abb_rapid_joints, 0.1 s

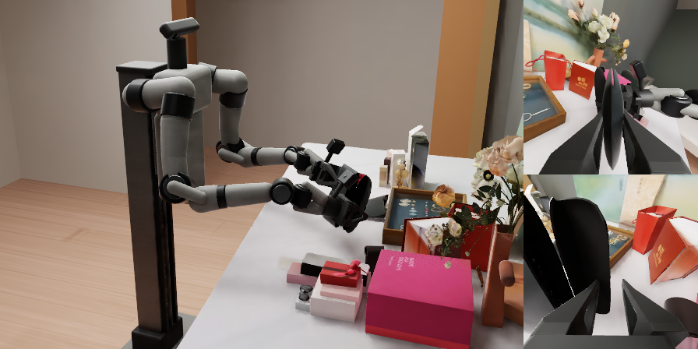R joints -8 23 -15 -104 16 28 -29, 631 -60 123, 65 66 -37, 70 -71 -4, 36. L joints 14 21 -11 -126 32 22 -22, 548 16 178, 70 -71 0, -66 -66 36, 24. Torso joints 598. Base. Camera 973 -1628 818, -36 87 -34, 93 38 0
T_ROB_R: MoveAbsJ [-7.6,23.3,-14.7,-104.1,15.5,27.9,-29.0], vmax, fine, tool0;
T_ROB_R: g_MoveTo 35.6;
T_ROB_L: MoveAbsJ [13.9,21.2,-11.5,-125.9,31.7,22.1,-22.1], vmax, fine, tool0;
T_ROB_L: g_MoveTo 24.2;
Set_torso [597.8];
Set_base [0.0,0.0,0.0];

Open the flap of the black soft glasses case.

T_ROB_R: MoveAbsJ [-7.8,23.1,-15.1,-103.9,14.9,27.6,-28.7], vmax, fine, tool0;
T_ROB_R: g_MoveTo 35.8;
T_ROB_L: g_MoveTo 18.1;
